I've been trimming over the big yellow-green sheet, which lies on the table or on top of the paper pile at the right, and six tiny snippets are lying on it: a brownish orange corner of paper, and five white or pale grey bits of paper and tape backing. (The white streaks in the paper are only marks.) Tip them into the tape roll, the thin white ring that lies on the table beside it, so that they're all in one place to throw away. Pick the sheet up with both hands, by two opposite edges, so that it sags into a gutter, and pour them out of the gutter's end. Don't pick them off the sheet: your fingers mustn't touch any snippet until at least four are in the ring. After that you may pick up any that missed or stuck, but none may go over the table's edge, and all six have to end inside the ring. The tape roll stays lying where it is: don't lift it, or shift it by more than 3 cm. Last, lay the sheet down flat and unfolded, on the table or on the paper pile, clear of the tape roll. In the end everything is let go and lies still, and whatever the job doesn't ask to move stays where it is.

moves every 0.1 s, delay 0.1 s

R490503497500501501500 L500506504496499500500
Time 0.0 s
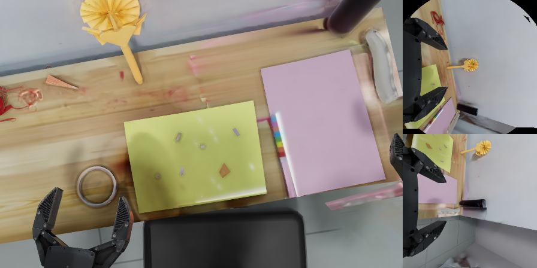C583 R581662271477557579596502526108e574650148 L443661248514526596599498486109e429612109

R481507495499501503500 L501511507492498500500
R470511492499501504487 L502510509490497500487e477510510
R467512490499502504487 L503511508489497500487e471512513
R467512490499501504489e488492480 L506509507491499500489
R468513490499501504479e493490479 L505508505491498500479
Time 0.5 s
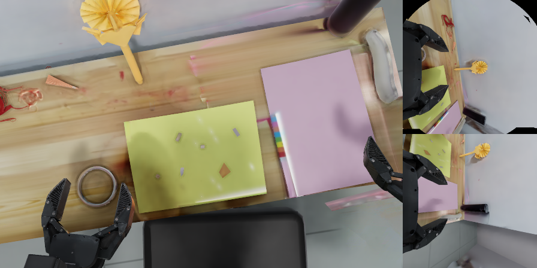C583 R570666268477556580597507523098e566650143 L443669251509542590600496492098e423616112

R468515488498501503484 L503510502490497500483e485516514
R465514489498501504488 L503508502491497499488e482516516
R465514490499501504481 L504509501492499500481
R465515489498501504484e499487481 L501509501492498501484
R466517488497501504488e506488484 L501509500492497500488
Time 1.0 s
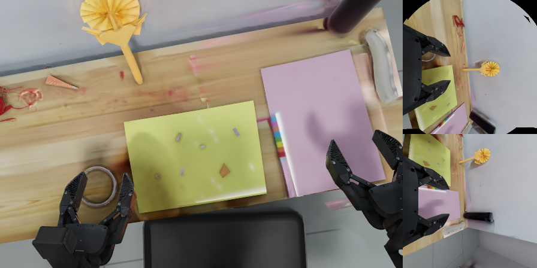C583 R554672264477556580597512520074e560646135 L444676250505559581600495498073e419625119

R468517488493499502481 L501508499492497500481e497521518
R465518488490499502484 L500510498491497500484e495521520
R466511494491499502488 L499510499491498501488
R466512494491499502480e494515523 L499511498492497501480
R467512495491499502483e492515524 L500511498491496500483e512523521
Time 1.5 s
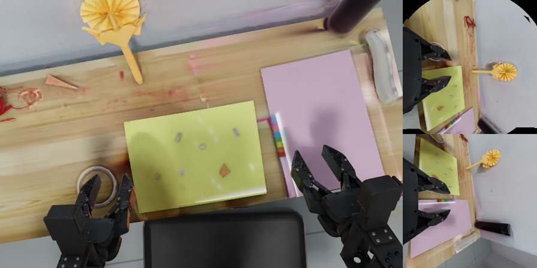C583 R538681258475567570597518517050e559647136 L445683247501572569600495504049e422636127

R470514494490499501488 L501513496490497500488e511523523
R470515495490499500487 L497514498491497501487
R472518496490499499490 L499517496489496500490
R476517497491499499493 L500515497490496500493
R481519497490499499500 L499514500491496500500e521518528
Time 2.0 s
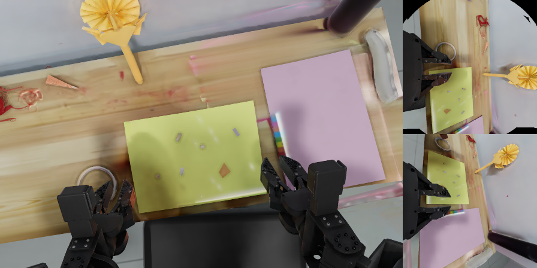C583 R523691253475580555597521514028e556654150 L446692243497586552599497511027e434649140

R483519497490499499500 L499516498490496500500e495511523
R485517499491499499500 L497517498491497500500
R488511500494500500500e505504517 L501513498494499499500
R492510500495499500500e505503515 L502511499496499499500
R496511499494498499500 L501511499496499500500e477498503
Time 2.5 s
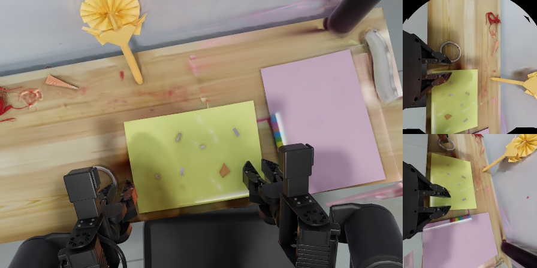C583 R516698251476587543597521512027e557657160 L445698242495591540599499516027e436653149

R497510500495499499500 L502509499496499500500e470497502
R497507502496500500500e513501512 L501509497497501501500
R497506500497499500500e520501511 L502508498498500500500
R500507500497498499500 L501506499498499500500e480496502
R498506500497499499500 L501506499498499499500e473495503
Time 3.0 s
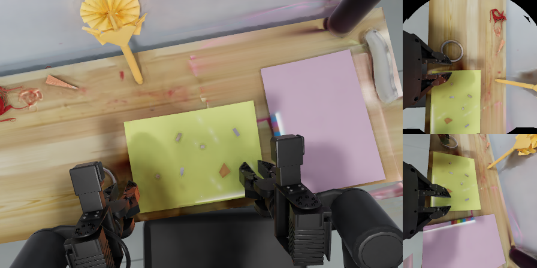C583 R515702251476590536597521512027e560658166 L445702242494593536598499518027e429653150

R498506501497500499500e517499511 L500507497497501500500
R497503500e524498510 L501506497
R502503500 L501502500e487497502
Le487496501
hold
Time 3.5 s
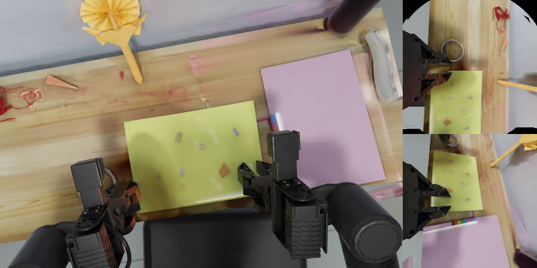C583 R514704251477592532597521511027e566658169 L445704241494594533598500518027e421651151

L502500499
hold
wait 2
R505502506 L503503506
R509506512 L505507511
R509507512e523496514 L504508511e488500512
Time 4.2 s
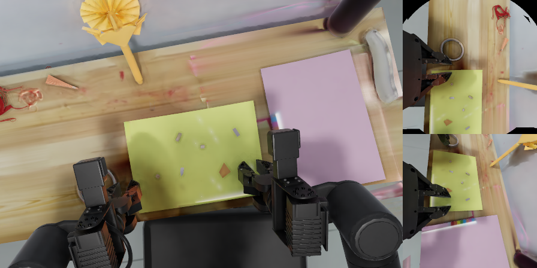C583 R515705252476592532597521511027e567657170 L446705242494594533598500518027e420651152

R508508509500499500500e528494514 L504509509e485498510
R507509507 L502510507
R506509507 L503509506
R504507505e516495509 L502508506
R503506503e518494508 L501507504
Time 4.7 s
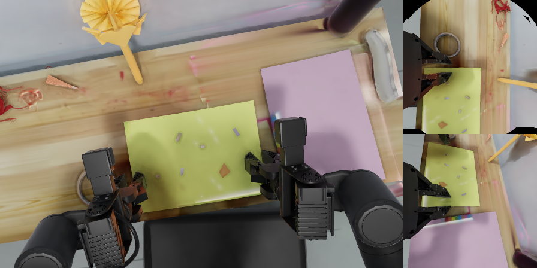C583 R518709257476591532597522512027e575656175 L448709246494594533598500518027e417652156

R503507502 L501508503e493498503
R501508502 L501509503500499500500e493498503
R502508502 L500509502
R501507500 L500507501
R502507498 L499507501
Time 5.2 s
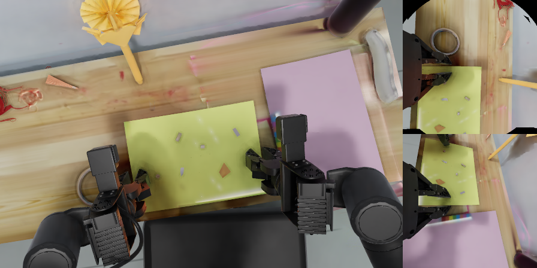C583 R519711258475591533597522513027e579655177 L449713247495594533598499518027e416652157

R502505497 L498506500
R503508497 L498504499
R502505497e505498502 L498501499
R502503496e506498502 L498500499
R502501496 L498500499
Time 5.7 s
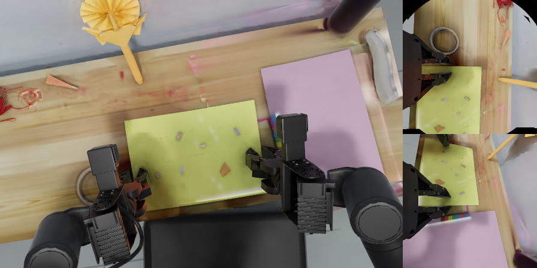C583 R519711259475591533597522512027e580654177 L449713248495594534598499518027e415652157

R502502497 L498502499
R501502498 L498503500
R501503498 L498504500
R501503498 L498503499
R501502498 L498502499
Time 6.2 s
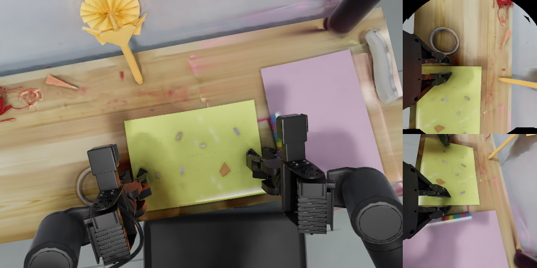C583 R519711258475591533597522512027e581654178 L449713248495594534598499518027e416652157

R501502498 L498502499
R501502498 L498503499
R500500500 L500500500
hold
hold
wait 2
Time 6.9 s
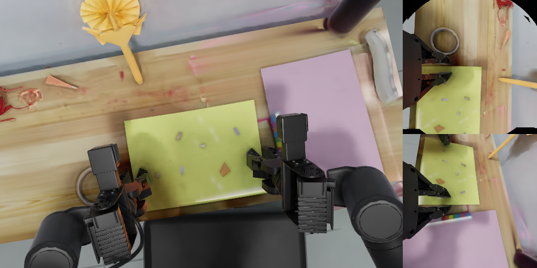C583 R519712258476592532597521512027e581654178 L449713248494594533598499518027e416652158

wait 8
R500503500 L500503500
R500504500 L500503500
R500503499 L500503500
R501502499 L500500499
R501501499 L499498499
R501502499 L499498499
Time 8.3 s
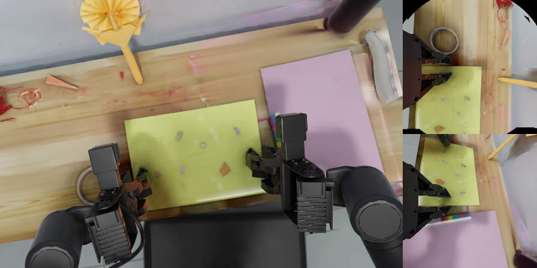C583 R519711259475591533597522512027e581654178 L449713248494594533598499518027e416652158

R500500500 L500500500
hold
hold
hold
hold
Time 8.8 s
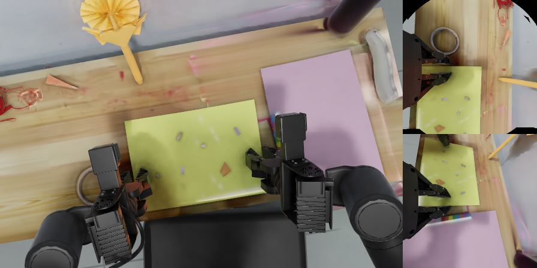C583 R519712259476592532597521512027e580654178 L449713248494594533598499518027e416652158

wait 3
R500500500500500500493 L500499500
R500500500500500500493 L500498500
R500501500500500500493 L500498500500500500491
L500498500500500500491
R500501500500500501479 L500499500500500500475
R500501500500500501480 L500499500500500500479
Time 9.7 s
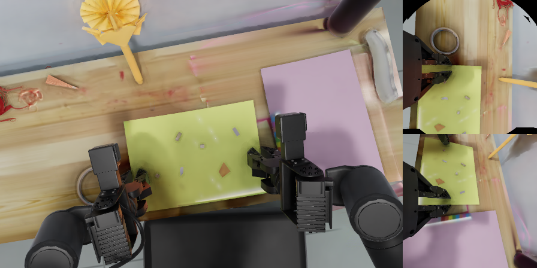C583 R519712259476591532597522512016e580654178 L449713248494594533598500518017e416652158

R502501500500500500488 L501499500500500499488
R500500499500500500492 L501499500500500499492
R500500499500500500492 L500500500500500500492
R500500500500500500492 L499500500500500500492
R500500500
